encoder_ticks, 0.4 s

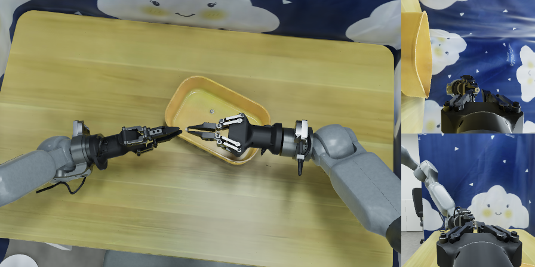R joints -13 49 -55 63 71 34 -63, 468 17 191, -1 100 1, 100 1 0, 10. L joints 13 -49 72 -59 -129 30 72, 465 52 184, 27 -93 25, 0 26 97, 21. Camera 114 -41 1333, 29 3 -96, 11 -99 0
1896,2603,1425,2770,2853,2431,1336,10,2191,1487,2867,1373,584,2384,2868,21

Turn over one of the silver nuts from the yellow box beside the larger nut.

1896,2603,1427,2768,2855,2430,1333,4,2189,1486,2868,1372,581,2383,2867,21
